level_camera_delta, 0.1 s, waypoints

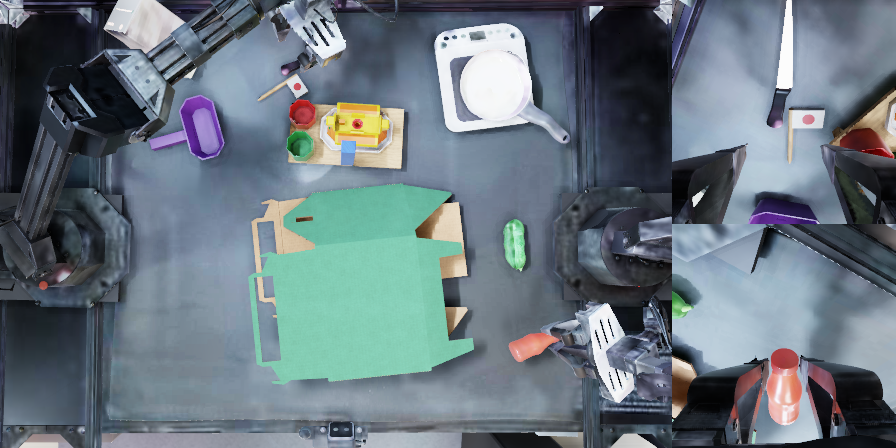R 349 798 -149, -41 91 9, 39 26 -88, 23. L -72 772 316, -20 97 -14, 56 -1 -83, 55. Camera 852, -1 100 4, 100 1 0

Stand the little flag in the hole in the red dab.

R500500501499500501484 L500509500500501501501
